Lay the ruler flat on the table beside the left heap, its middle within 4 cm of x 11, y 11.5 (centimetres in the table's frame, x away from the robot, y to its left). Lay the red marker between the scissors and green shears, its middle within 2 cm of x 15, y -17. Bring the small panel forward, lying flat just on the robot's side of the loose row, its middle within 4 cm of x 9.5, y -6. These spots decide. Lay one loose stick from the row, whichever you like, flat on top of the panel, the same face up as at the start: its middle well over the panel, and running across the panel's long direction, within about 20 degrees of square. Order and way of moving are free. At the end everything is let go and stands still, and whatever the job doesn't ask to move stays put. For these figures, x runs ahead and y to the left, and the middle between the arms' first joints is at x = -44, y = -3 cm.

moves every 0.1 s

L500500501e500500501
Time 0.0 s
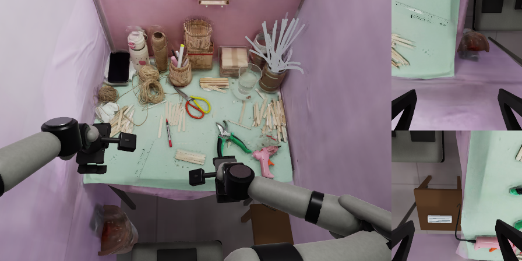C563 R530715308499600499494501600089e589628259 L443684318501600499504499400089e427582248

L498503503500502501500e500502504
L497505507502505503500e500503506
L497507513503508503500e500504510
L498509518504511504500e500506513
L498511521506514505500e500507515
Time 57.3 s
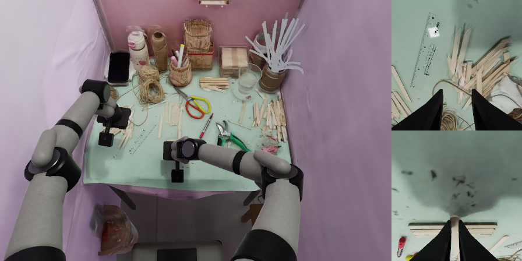C563 R493747349500593536400500500012e554649291 L440726365502600508401501516031e434638293

R501501500500500500522
R500501500501500500514
hold
hold
hold
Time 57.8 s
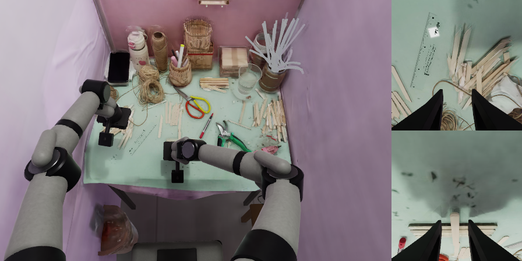C563 R493747349500593536400500500029e555648290 L440726365502600508401501516031e434638293

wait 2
R500490500
R501480500
R507469495500500500506
R514462493500501500506
R523466486500501500513
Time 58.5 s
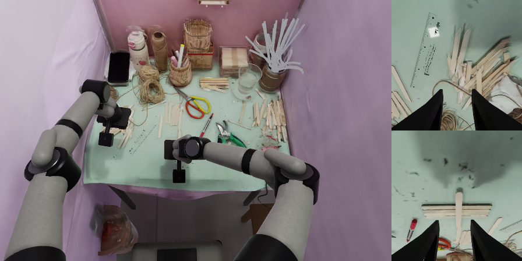C563 R495735345499593536400499500036e560641288 L440726365502600508401501516031e434638293

R530472481500501499511
R521485487500501499506
R509494498
R500498503
R498498502
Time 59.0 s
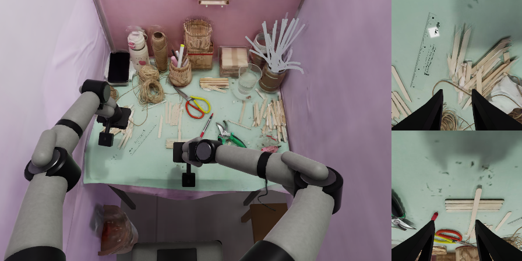C563 R502730341501593536400501500044e567634284 L440726365502600508401501516031e434638293

R499499501
hold
R499499501
R499499501
hold
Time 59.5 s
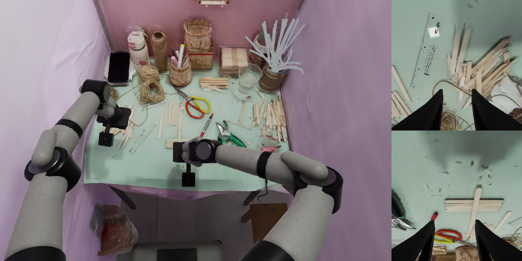C563 R502730341501593536400501500044e567634284 L440726365502600508401501516031e434638293

hold
hold
hold
hold
hold
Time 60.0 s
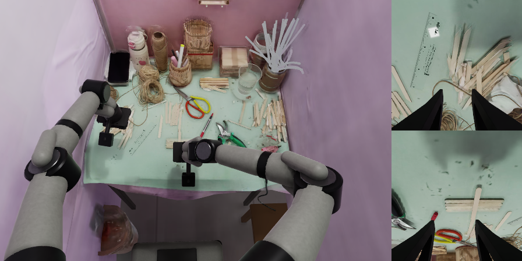C563 R502730341501593536400501500044e567634284 L440726365502600508401501516031e434638293

done
